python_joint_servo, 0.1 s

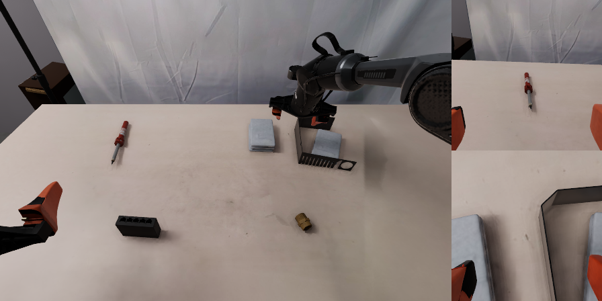R joints 15 122 -90 -22 37 42, 511 -218 101, 50 -12 -86, -25 -97 -1, 91. L joints 1 0 1 0 14 0, 187 307 201, 99 5 -14, 5 -100 3, 100. Camera -15 -9 493, 71 -1 -71, -1 -100 0
right.servo_j([0.260, 2.129, -1.563, -0.391, 0.651, 0.740])
right.gripper.move(0.091)
left.servo_j([0.013, -0.006, 0.013, -0.008, 0.251, -0.008])
left.gripper.move(0.100)

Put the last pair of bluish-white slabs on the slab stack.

right.servo_j([0.092, 2.147, -1.605, -0.243, 0.780, 0.588])
